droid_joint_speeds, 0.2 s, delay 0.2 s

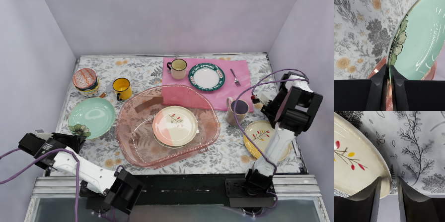R joints -26 127 94 -75 -5 -81, 296 -474 17, -22 18 -96, 78 -55 -29, 23. L joints 65 43 46 -68 38 -24, 157 372 175, 70 6 -71, 71 -20 68, 3. Camera -186 20 958, 51 2 -86, 0 -100 -2

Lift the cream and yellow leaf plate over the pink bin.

[0.01, 0.00, 0.00, 0.00, 0.00, 0.01, 0.83, -1.29, -0.34, -0.03, 0.25, -0.73, -1.07, 1.00]
